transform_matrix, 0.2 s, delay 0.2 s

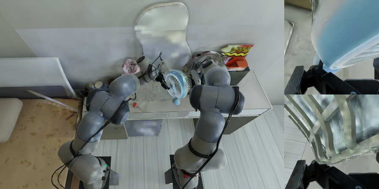R 536 -347 302, -7 67 -74, 98 20 9, 88. L 577 -225 317, -8 -61 -79, -96 -17 23, 87. Camera -122 -17 1369, 51 0 -86, -2 -100 -1
right matrix: -0.208 0.976 -0.066 0.536 0.713 0.197 0.673 -0.347 0.670 0.093 -0.737 0.302; gripper: 0.088
left matrix: 0.278 -0.957 -0.080 0.577 -0.774 -0.174 -0.609 -0.225 0.569 0.231 -0.789 0.317; gripper: 0.087

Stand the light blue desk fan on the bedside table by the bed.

right matrix: -0.169 0.985 -0.016 0.521 0.700 0.132 0.702 -0.271 0.694 0.108 -0.712 0.323
left matrix: 0.232 -0.962 -0.142 0.544 -0.765 -0.091 -0.637 -0.190 0.600 0.256 -0.758 0.338
